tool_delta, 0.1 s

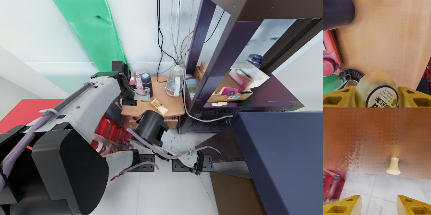R -64 651 189, -31 63 72, 95 25 19, 31. L -160 421 316, 1 92 39, 2 39 -92, 34. Camera 914, 0 85 52, 100 1 0

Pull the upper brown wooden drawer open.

R506504505496505499501 L500500500500500500497
